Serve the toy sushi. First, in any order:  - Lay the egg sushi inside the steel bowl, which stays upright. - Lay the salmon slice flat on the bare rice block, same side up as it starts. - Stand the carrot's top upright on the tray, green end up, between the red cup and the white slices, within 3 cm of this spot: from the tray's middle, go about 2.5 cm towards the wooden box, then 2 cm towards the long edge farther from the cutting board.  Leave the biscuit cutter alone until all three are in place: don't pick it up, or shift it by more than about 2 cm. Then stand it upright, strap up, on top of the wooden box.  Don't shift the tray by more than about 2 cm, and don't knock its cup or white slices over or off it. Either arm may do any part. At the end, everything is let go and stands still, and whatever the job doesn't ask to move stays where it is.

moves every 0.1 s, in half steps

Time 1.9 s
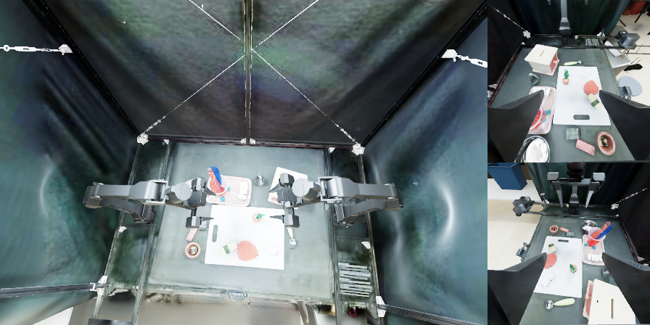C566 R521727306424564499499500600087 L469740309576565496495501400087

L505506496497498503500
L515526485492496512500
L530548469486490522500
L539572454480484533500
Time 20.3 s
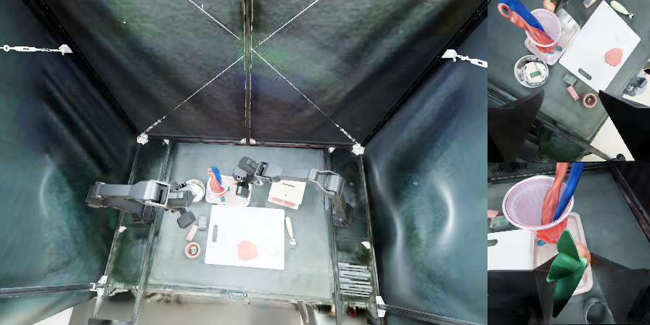C566 R487790354440579515525500597038 L441754312528596505552489415086

R496502511
hold
hold
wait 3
R491508500
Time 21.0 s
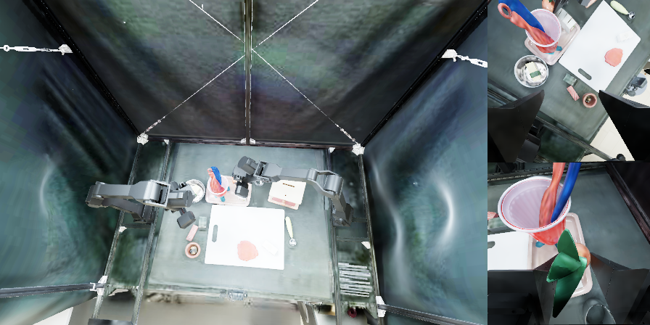C566 R487791354440579515525500597038 L441754312528596505552489415086

R480514500
R477518503
R486522504
R496526500
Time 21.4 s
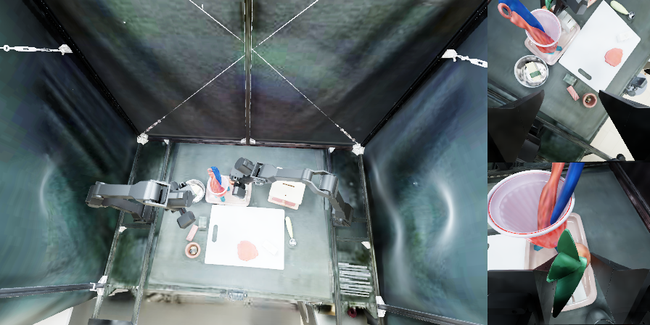C566 R484794354440579515525500597038 L441754312528596505552489415086

R500530500
R500522500
R500524500
R498526501
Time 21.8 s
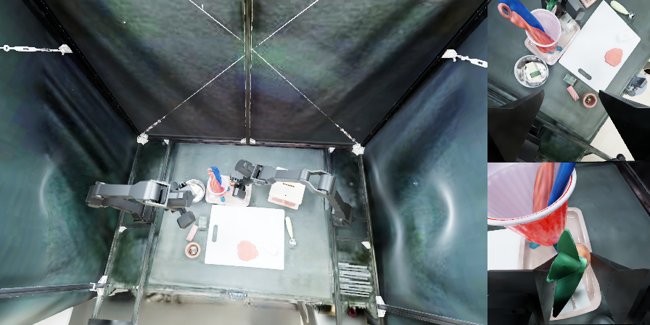C566 R484800354440579515525500597038 L441754312528596505552489415086

R500532500
R500524500
R500514500
R500508500
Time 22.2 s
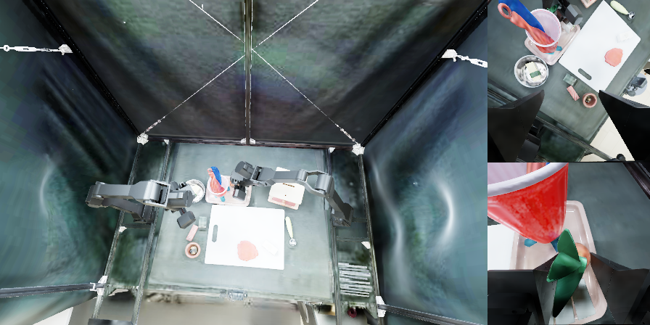C566 R484804354440579515525500597038 L441754312528596505552489415086

R500504500500500500517
R500502500500500500517
R500500500500500500517
hold
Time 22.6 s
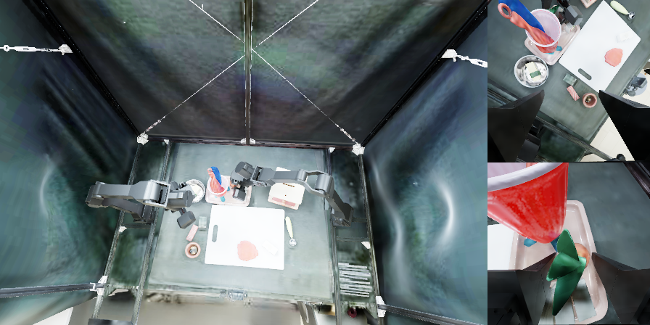C566 R484804354440579515525500597055 L441754312528596505552489415086

hold
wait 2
R503478497
R508458494500498500500
R526432484499496498510
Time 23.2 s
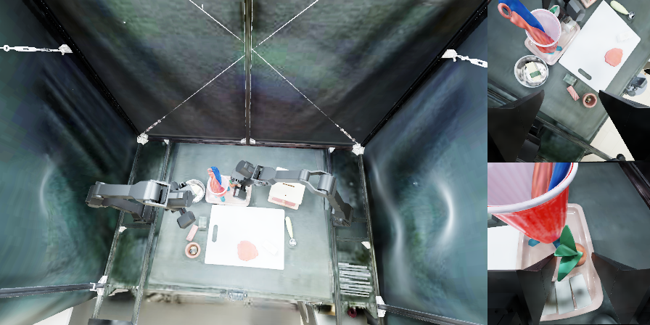C566 R485799353441579515525500597057 L441754312528596505552489415086

R541416473499494498510
R554414463499492498510
R558422457499490498505
R563428455500490496509
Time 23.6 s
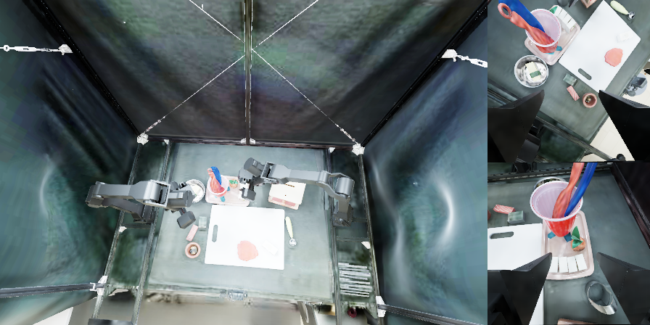C566 R494784348441580512520501598070 L441754312528596505552489415086

R565430454500490496505
R569432452500490496509
R570432450499488498506
R570436450499488498508
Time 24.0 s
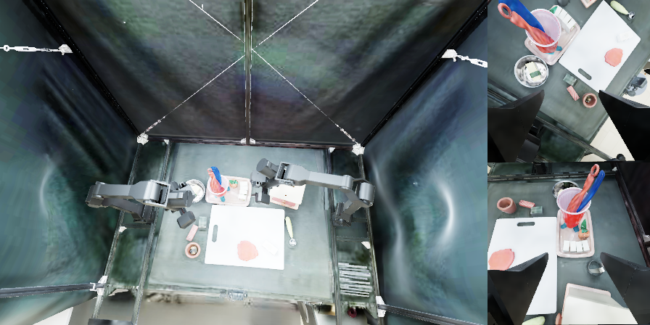C566 R509767337442581507512500599082 L441754312528596505552489415086

R570438451499488498500
R544464470499494498500
R515488489
hold
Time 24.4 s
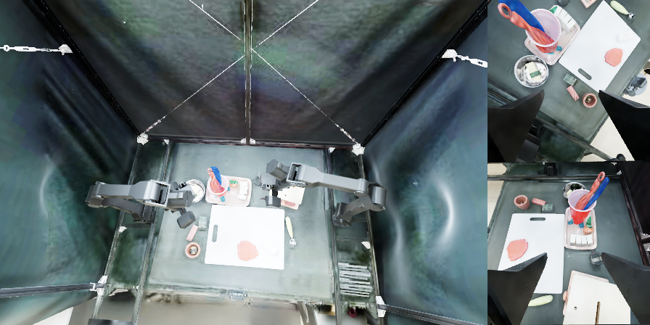C566 R516761332442582504508501600086 L441754312528596505552489415086

hold
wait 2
L502502499500504500500
L501506497501510502500
L505510496502514504500
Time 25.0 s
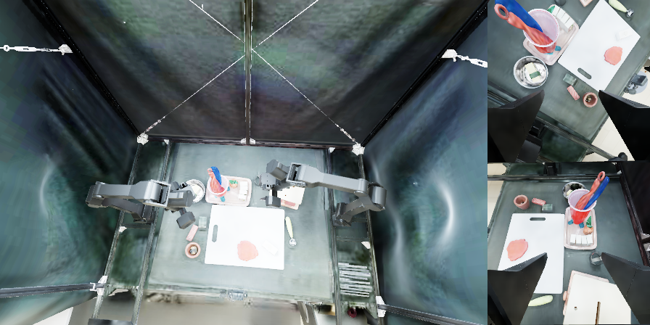C566 R516761332442582504508501600086 L441755311528596504548490413086

L504514494504518505500
L504520494505524507500
L503522492502528505500
L506522493502532505500
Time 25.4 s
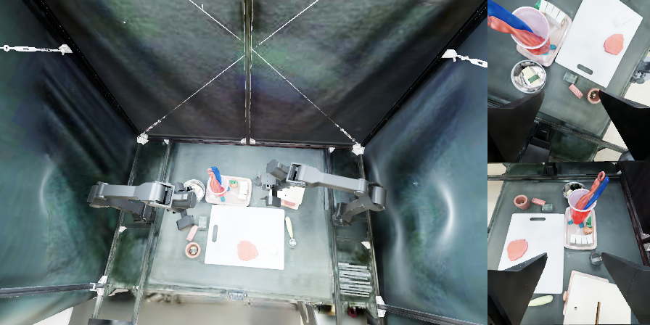C566 R516761332442582504508501600086 L442759310525597502534493406086

L505526491503536507500
L505528491505538507500
L504530489503542507500
L504532489503544507500
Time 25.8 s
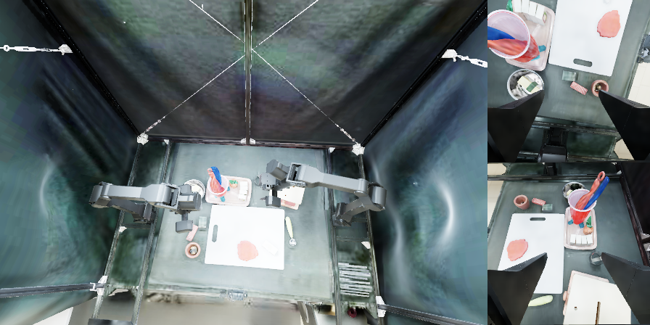C566 R516761332442582504508501600086 L443764308520598497507496400086

L503534488503546507500
L502536486502550505500
L501536487501552506500
L499538487501552506500
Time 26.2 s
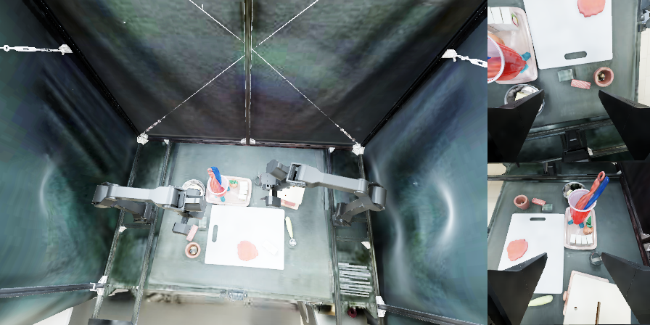C566 R516761332442582504508501600086 L443770306514599492478496403086

L500538489500552504500
L499538487497554503500
L497538488497556503500
L496540486496556502500
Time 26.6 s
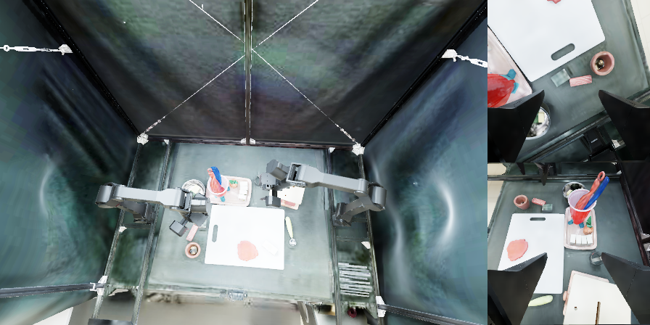C566 R516761332442582504508501600086 L443778304507599485440492420086

L496538486494556501500
L494538487494556501500
L493538488493554499500
L492536486492552497500
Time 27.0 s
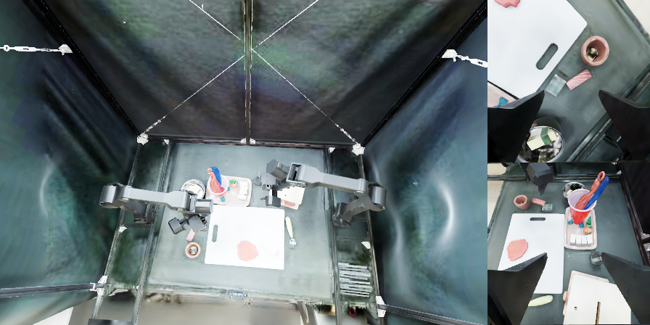C566 R516761332442582504508501600086 L442786301500598479415489449086

L490534487492552497500
L489534490492552497500
L489534490489550496500
L488530488489548496500
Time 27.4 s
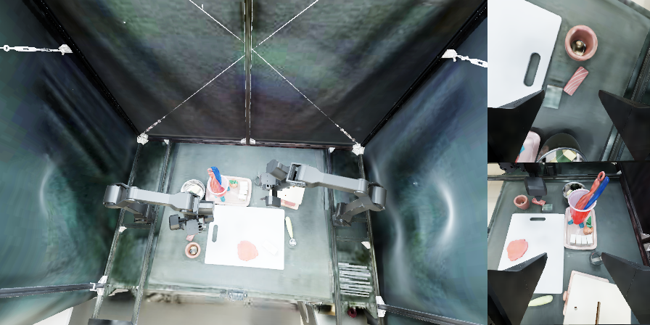C566 R516761332442582504508501600086 L440792299494596473403488478086

L488528488489544494500
L489526490489542494500
L490526491489538494500
L490524491490536493500
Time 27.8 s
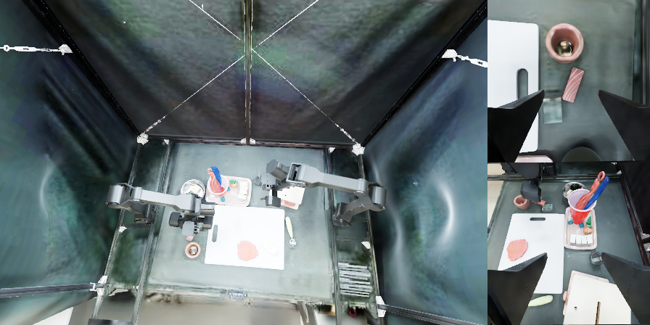C566 R516761332442582504508501600086 L437797297489594467401492510086

L490522491490534493500
L490520491491530495500
L490516493491528495500
L490512493491524495500
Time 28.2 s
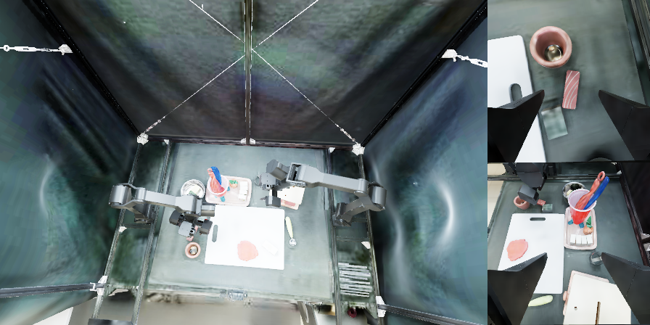C566 R516761332442582504508501600086 L435801295485592463405497531086

L491512495494518496500
L494510496495514498500
L497506497497510497500
L497504497497508499500
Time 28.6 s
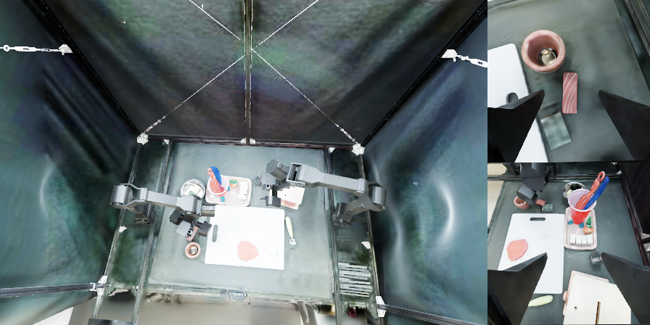C566 R516761332442582504508501600086 L434802295484591461408500539086

hold
hold
hold
hold
hold
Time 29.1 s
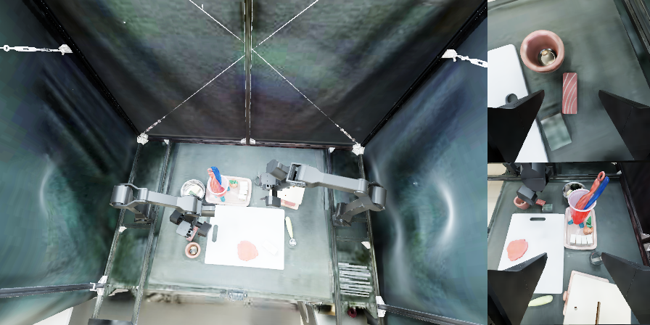C566 R516761332442582504508501600086 L434803294483591461408500540086

L502512499500500500470
L504524498499502498470
L504530498500502500485
L501522497500502500506
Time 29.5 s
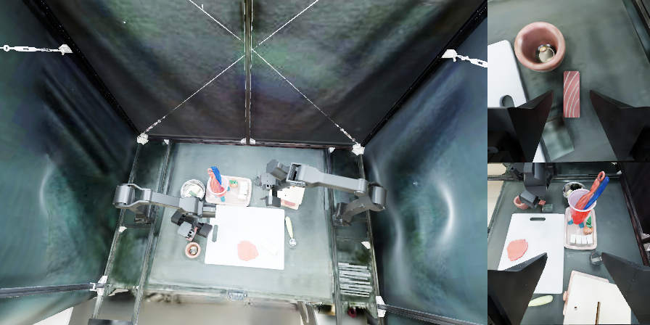C566 R516761332442582504508501600086 L435807294483591461409501541057

L500514500
L500510500
L500506500500500500460
L498502501500500500460
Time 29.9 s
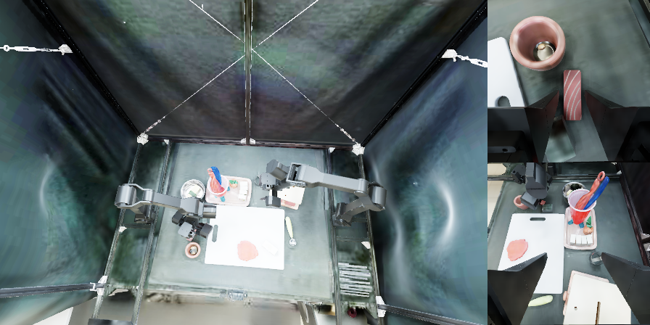C566 R516761332442582504508501600086 L435808294483591461409501541033

L498502501500500500460
L500500500500500500476
L498500501501500502477
L500500500500500500477
L500500500500500500477
L494480501
